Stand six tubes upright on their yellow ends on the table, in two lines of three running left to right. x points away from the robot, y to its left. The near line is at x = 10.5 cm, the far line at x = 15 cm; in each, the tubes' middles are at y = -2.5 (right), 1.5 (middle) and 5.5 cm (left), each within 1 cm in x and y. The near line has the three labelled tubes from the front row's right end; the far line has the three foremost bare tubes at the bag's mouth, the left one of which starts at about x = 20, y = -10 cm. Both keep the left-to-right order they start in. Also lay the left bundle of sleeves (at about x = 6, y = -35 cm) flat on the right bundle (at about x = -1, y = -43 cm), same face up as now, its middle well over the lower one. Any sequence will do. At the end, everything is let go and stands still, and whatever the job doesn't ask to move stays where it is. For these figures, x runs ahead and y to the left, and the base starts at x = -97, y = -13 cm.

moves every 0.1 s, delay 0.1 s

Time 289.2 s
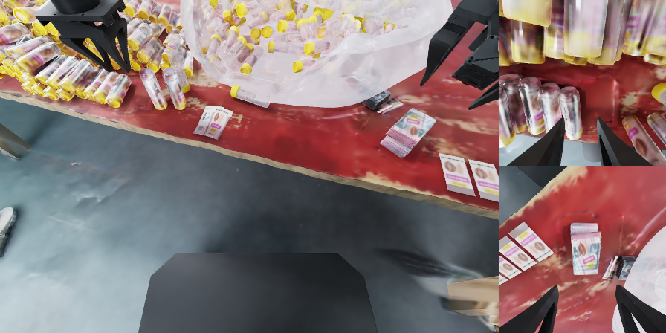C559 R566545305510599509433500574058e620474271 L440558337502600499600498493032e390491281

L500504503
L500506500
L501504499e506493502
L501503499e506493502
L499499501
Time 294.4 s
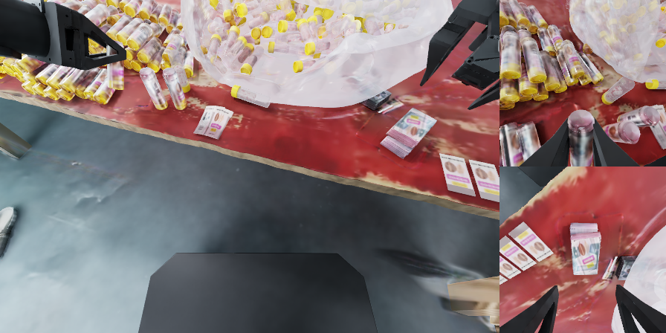C559 R566545305510599509433500574058e620474271 L447548334550560562584482449020e370504250

L496506491513505493490
L495508491513505493490
L493508493514504494490
L492509494513503494490
L490509496513503494490
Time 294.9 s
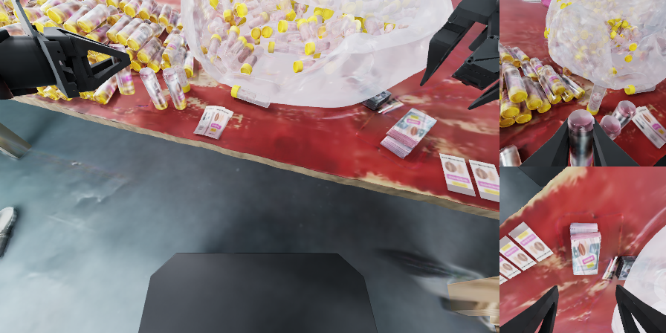C559 R566545305510599509433500574058e620474271 L451547329567531567573488433020e368508244

L490509496513504494490
L489509497513503494490
L489510498512502494490
L491511498510502495490
L493514500505501499490
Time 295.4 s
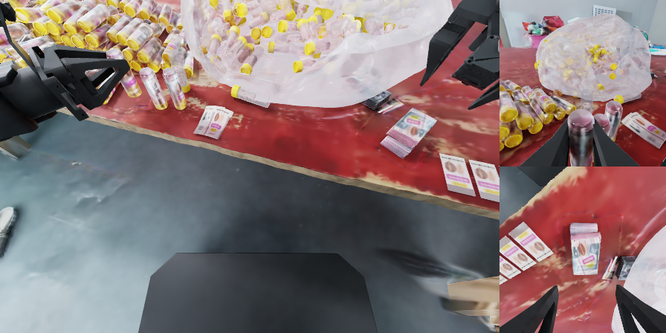C559 R566545305510599509433500574058e620474271 L451547326577502564564498424020e368510245

L494515501501500501490
L497513501
L498514501
L498511501500500501490
L498511501e500507501
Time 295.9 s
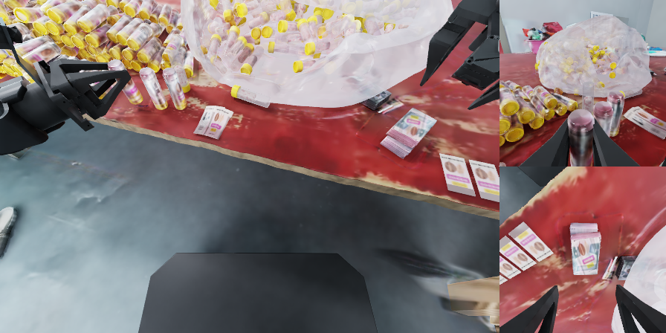C559 R566545305510599509433500574058e620474271 L450551326577499564564499423020e368512246

L498512501e500508502
L497509502
L498503503
L497502503
L498501502
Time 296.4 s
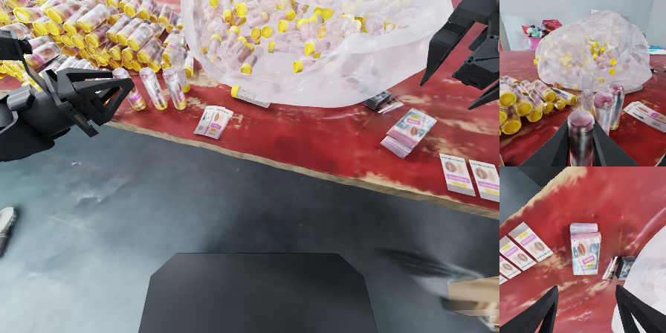C559 R566545305510599509433500574058e620474271 L450554326577499564564499423020e368513247

L497501502
L498501502
L498501502
L499501501
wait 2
L500501500500500500514
L500501500500500500514
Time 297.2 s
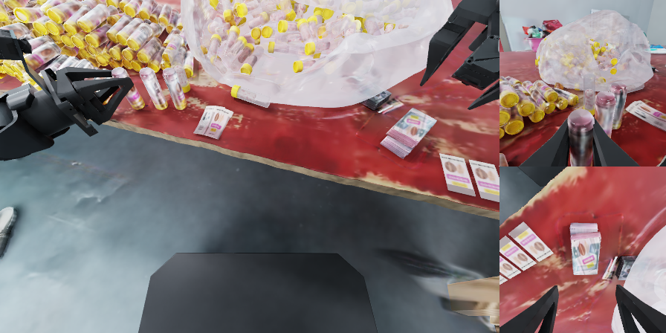C559 R566545305510599509433500574058e620474271 L449554326577499564564500423020e368513247

L500501500500500500512
hold
hold
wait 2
L498497498
L496492496
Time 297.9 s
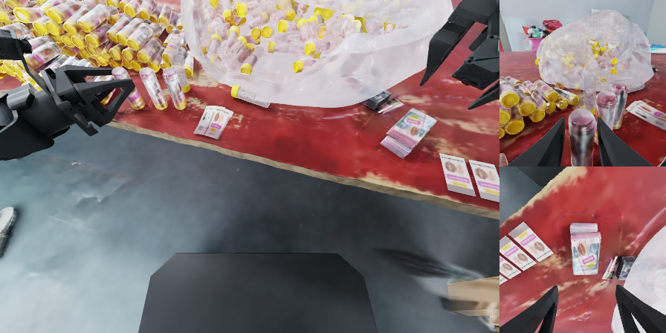C559 R566545305510599509433500574058e620474271 L449554326577499564564500423032e368513246

L492480494500500502500
L489469491501500505500
L491464493502502510500
L499471494500504514500
L504474496500505515500
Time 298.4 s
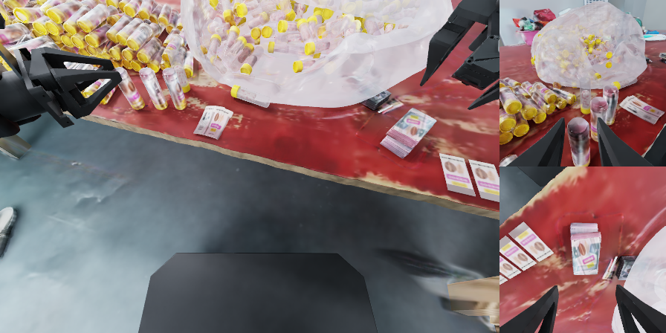C559 R566545305510599509433500574058e620474271 L448548324579513560559506420032e367510240

L504474495501506515500
L504475496501506515500
L506476497500506516500
L510478497500506516500
L516480498501507515500
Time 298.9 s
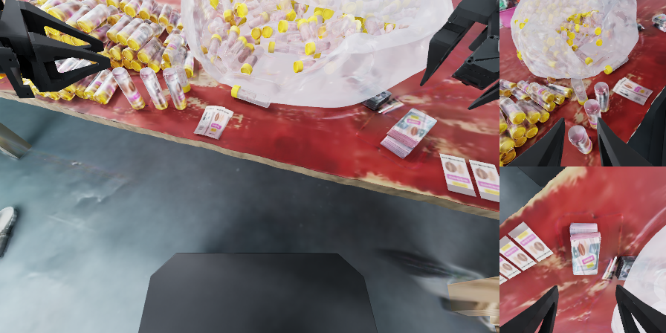C559 R566545305510599509433500574058e620474271 L449541322576542550546520414032e367507239

L520485497500507515500
L523488497499507516500
L528491495499509516500
L530492494500509516500e511495535
L530495494499509516505e514494536
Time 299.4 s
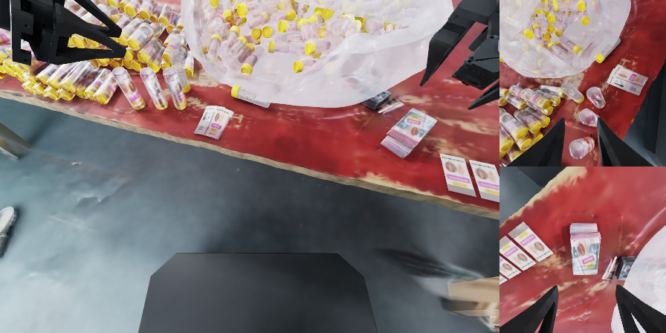C559 R566545305510599509433500574058e620474271 L458537322563566541529529409032e371503251

L531497493498509515505
L530500494498509517505
L529496494499509517500
L528498494498508517500
L526498496497507517500
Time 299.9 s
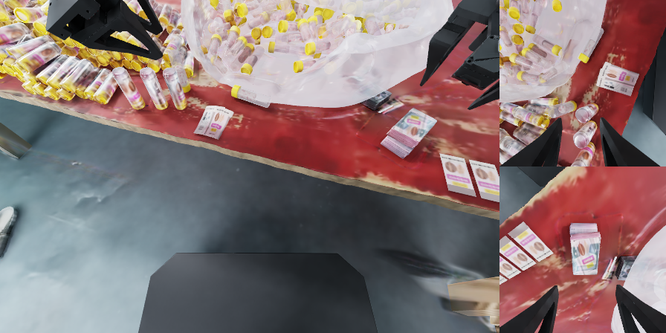C559 R566545305510599509433500574058e620474271 L471538321543585531507531405038e382497271

L526499498497507517500
L526499501498506517500
L526503501498506517500
L527506502498506517500
L527511503497506517505e555467525
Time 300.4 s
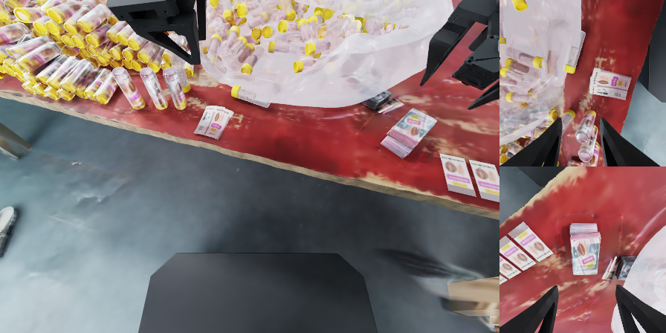C559 R566545305510599509433500574058e620474271 L484540320516596523486526404038e401486288

L528513505498506518505e561465521
L525513507499505520500
L528517506497505518500
L527520506497505517500e568483514
L525519506497504515500e566483507
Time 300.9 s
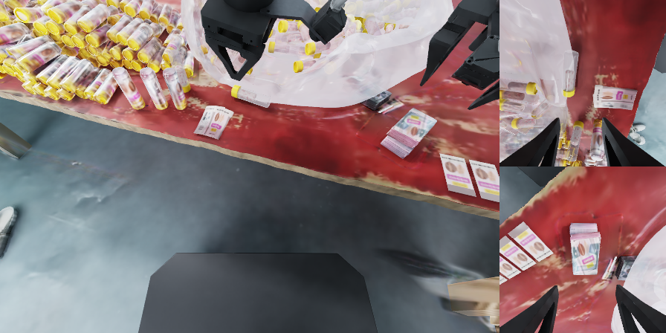C559 R566545305510599509433500574058e620474271 L498548321487597519468514406042e431475300

L514509507500502513500
L512503508501501508500
L509506506499501508500e537488495
L511507503499501508500e542485492
L507501506502501508500
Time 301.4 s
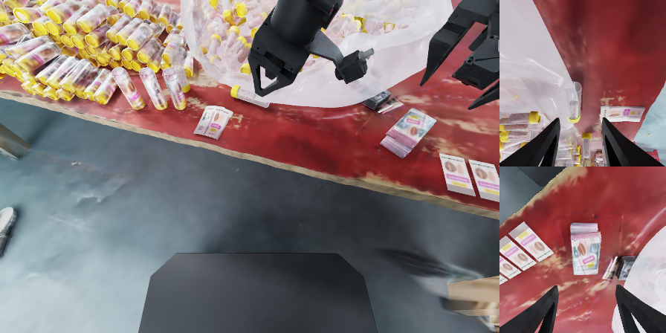C559 R566545305510599509433500574058e620474271 L507555322470594517460504409042e454472302

L504501505500500504500
L500504505499499503500e515497497
L501506502499500504500e517497497
L501505502500500505500
L500502502500499503500
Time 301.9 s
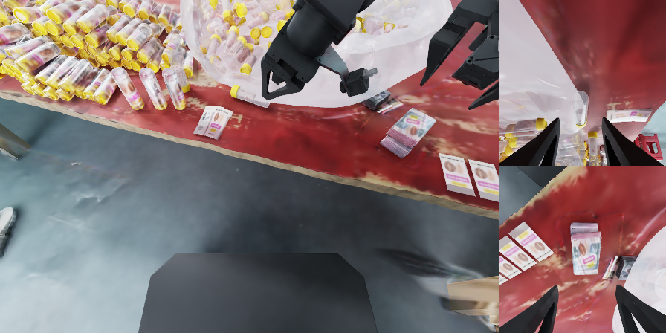C559 R566545305510599509433500574058e621474271 L509558324463591518457500410042e466470301

L497504503
L497503501
L497502500
L498501500
L498501500
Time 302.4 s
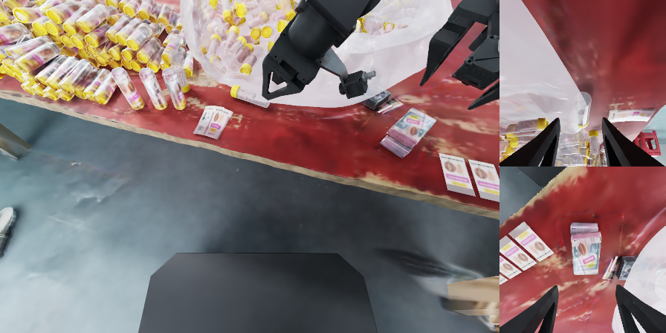C559 R566545305510599509433500574058e621474271 L509558324461590519457500410042e467470301

L498501500
L498501500
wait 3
L495505501500501501500
L492511503500502501500
L490516504
L491517502
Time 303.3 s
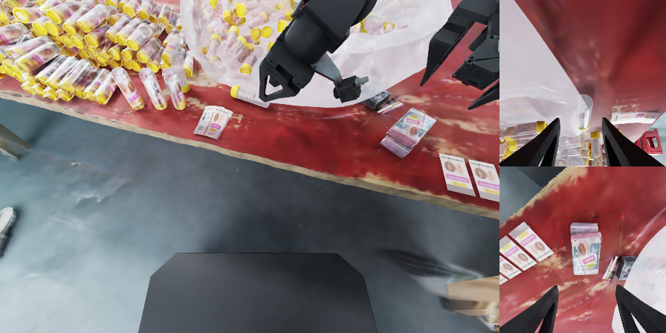C559 R566545305510599509433500574058e621474271 L508561325460590519456500410042e467472302

L490513502
L490509502
L491507502
L493506501e489508505
L494505500e490508505
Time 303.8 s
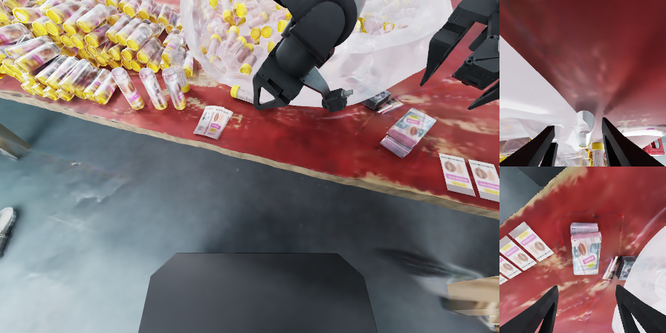C559 R566545305510599509433500574058e621474271 L505567327460589519456499410042e467475304

L497504499
L497504499
L497505499
L497504499
L497503499
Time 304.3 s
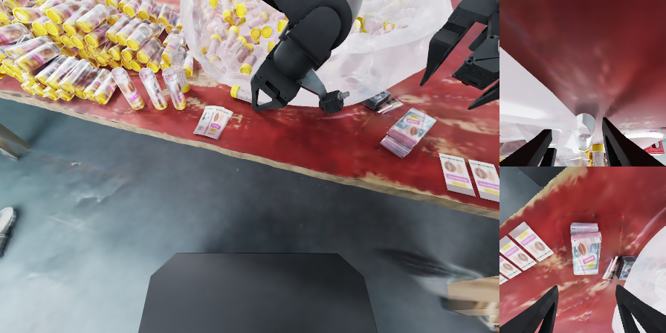C559 R566545305510599509433500574058e620474271 L505567327460589520456499410042e465477305

L497503499500500499460
L497503499500500499460
L497501502500498498472e495503502
L500500500500500500482 B500500500
L500500500500500500482
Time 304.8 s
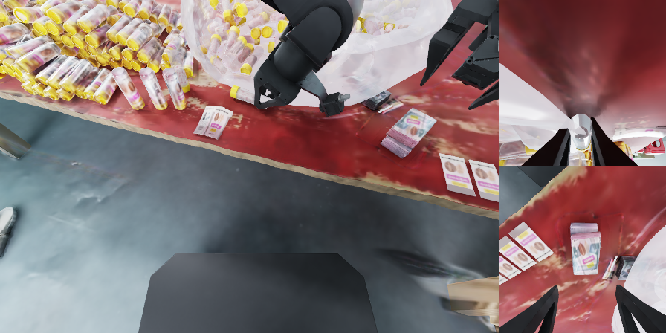C559 R566545305510599509433500574058e620474271 L505567326459589519454498411019e465477305

L501500501500499499482
hold
hold
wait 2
L500495500
L500491500500500498490
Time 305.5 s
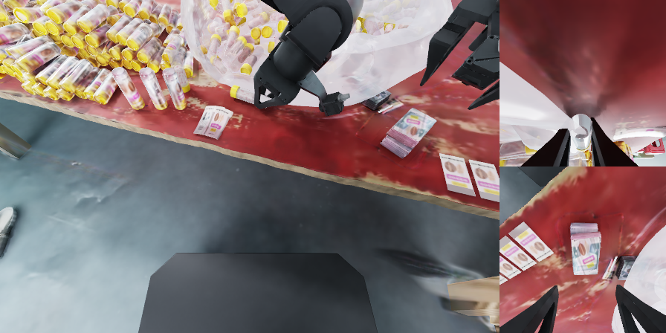C559 R566545305510599509433500574058e621474271 L505567326459589519455498411019e464476305

L499479500499499492490
L496469501498497487490
L490463504498496483490
L489466501496496482490
L489469498495496481490
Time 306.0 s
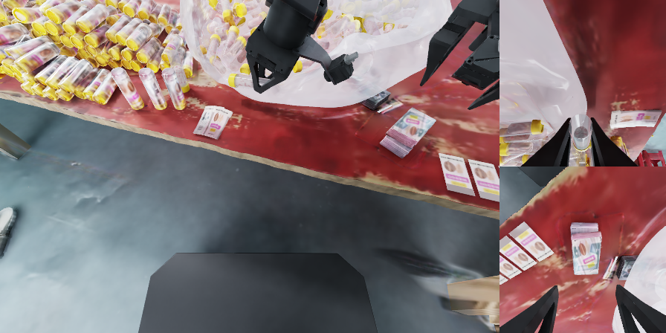C559 R566545305510599509433500574058e620474271 L504558326477597512459501409019e452473303

L490469499497497481490
L490468499496497481490
L490468498496497481490
L487469501497496481490
L485469500497496481490
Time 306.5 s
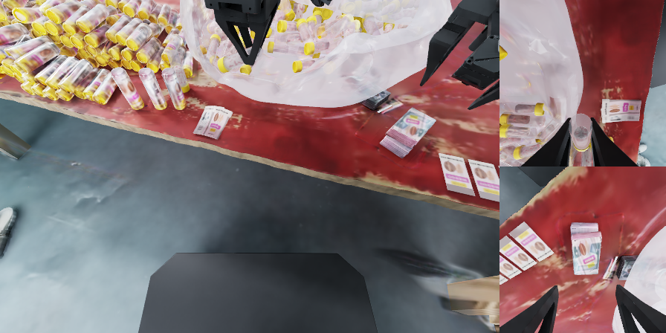C559 R566545305510599509433500574058e620474271 L500544326510599501466505406019e430472298

L476475503497496482490
L468480505496496483490
L475488505498496488490
L474494508498496489490e468519489
L470493507498498488490
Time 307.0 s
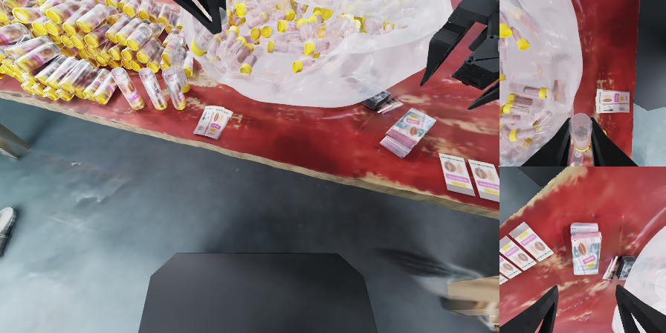C559 R566545305510599509433500574058e620474271 L489535327537593495473506404019e409477290

L464493512498495487490
L460493514498494487490
L463493512497495487490
L466495512498495489490
L469496511497494486490
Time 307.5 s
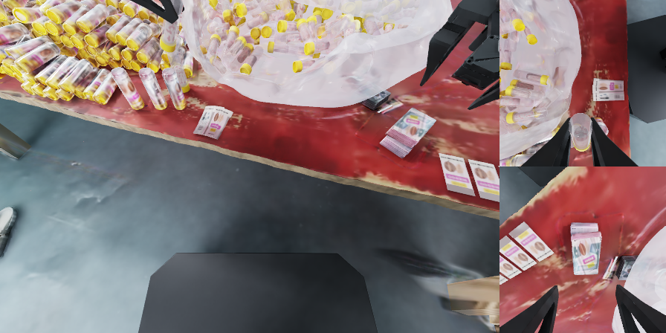C559 R566545305510599509433500574058e620474271 L474533330557582491477505403019e396487285

L471496510496494482490
L471501511495493482490
L472502511495493482490
L478508509496494482490e484536492
L479515510496494483490e486541493
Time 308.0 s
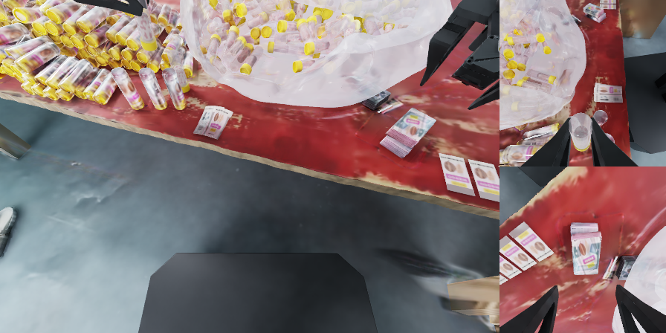C559 R566545305510599509433500574058e620474271 L463532333580558489485502401019e387499280

L484528506497496488490
L490531506499496494490
L496516502499498496490
L496514502
L497513502
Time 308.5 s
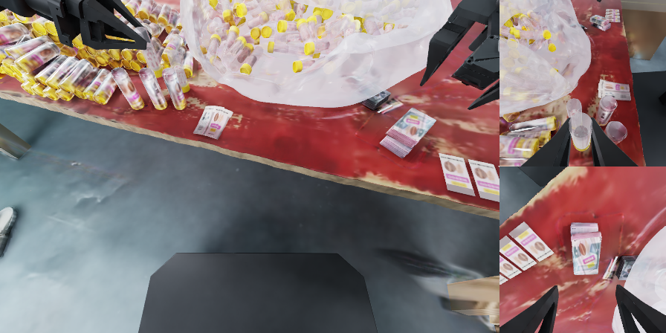C559 R566545305510599509433500574058e620474271 L459544335589545491490499400019e384516279

L498517501
L499513500
L499507501
L500506501
L501508500
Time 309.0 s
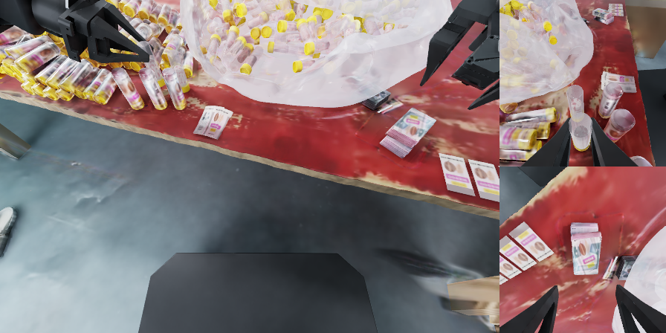C559 R566545305510599509433500574058e620474271 L458550336589544492491499400019e383521279

L502508501
L502506501
L503506501
L504506501
L504504500
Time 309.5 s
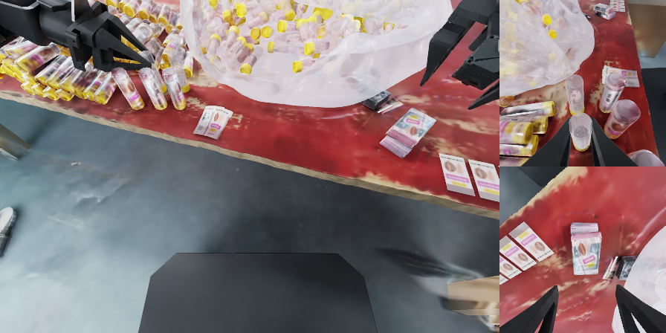C559 R566545305510599509433500574058e620474271 L457554336589544493492499400019e383523278

L504504500
L503504500
L503504500
L504504500
L504504500
L503503500
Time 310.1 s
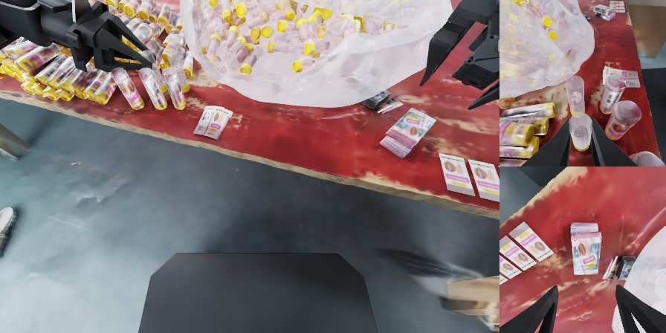C559 R566545305510599509433500574058e620474271 L458554336590544492492500400019e383524278

L501503500
L500503500
L500503500
L500503500
L500502499
L500502499
L500502499
L500502499
L500502499
L500502499
L500502499
L500502499500500500515
L500502499500500500515
L500502499500500500513
L501491501
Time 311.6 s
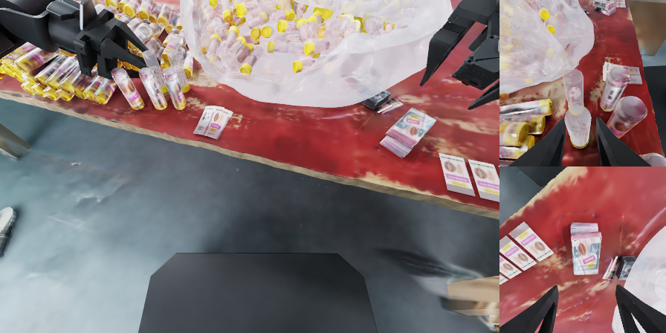C559 R566545305510599509433500574058e620474271 L458557335589545491491498400031e384525279

L500488502502500498500
L500490502
L500492502
L498491501
L496487501
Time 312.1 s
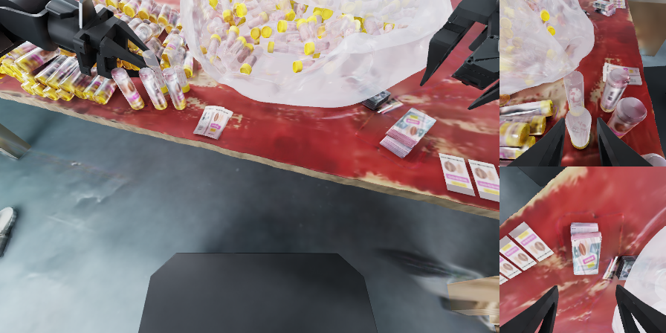C559 R566545305510599509433500574058e620474271 L458555336589544492491499400032e384524279

L490477501502500502500
L487472500502501503500
L488471497506503509500
L491477495508504515500
L498479490509506515500
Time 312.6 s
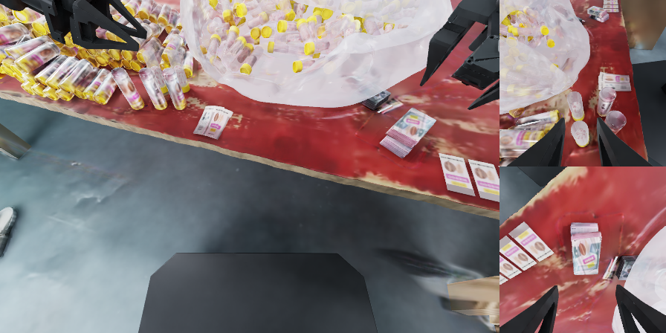C559 R566545305510599509433500574058e620474271 L457543335585552490486504401032e384513279

L502481488510508515500
L507487489509509515500
L511489491509509515500
L519495492509510515500
L522499493509510515500
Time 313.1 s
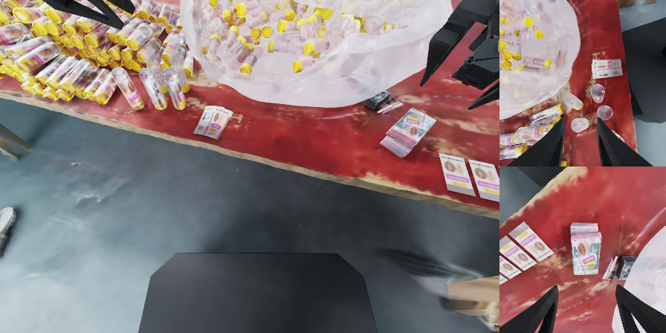C559 R566545305510599509433500574058e620474271 L458534332567574492472516405032e387499280

L523505494509510516500
L522505495509510517500
L524505495509511516500
L523505496509510516500
L523506495509510516500
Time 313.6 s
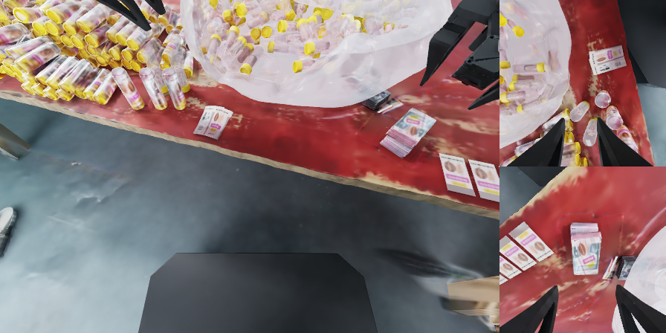C559 R566545305510599509433500574058e620474271 L468535330544590497452520414032e396490286

L521506496510510517500
L522506496509510516500
L521507497509510516500
L520511500510509516500
L519513503510509516500
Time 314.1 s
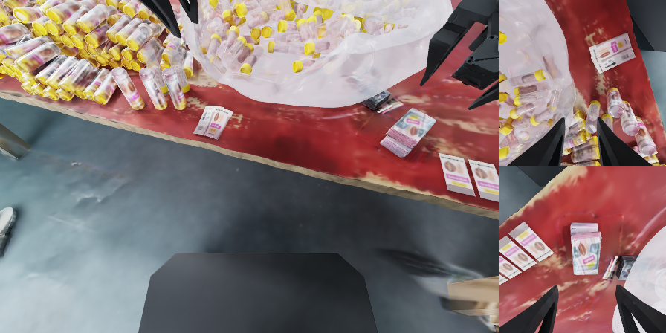C559 R566545305510599509433500574058e620474271 L478537330518598509435518426032e409482293

L517519506509510516500
L516523510509510516500
L515528511507509516500e537502518
L512533512506508515500e535506518
L508523508503504509500
